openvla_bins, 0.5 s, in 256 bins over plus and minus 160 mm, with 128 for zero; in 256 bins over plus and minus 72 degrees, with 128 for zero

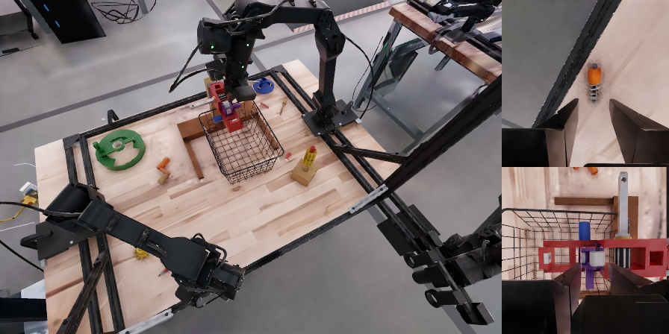R -65 -216 710, -28 50 82, -42 -83 37, 25. L -119 297 667, 0 49 87, -84 -47 26, 29. Camera 774, 1 -50 -87

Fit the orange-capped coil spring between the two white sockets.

128 128 128 128 128 128 78 127 141 150 127 127 126 95
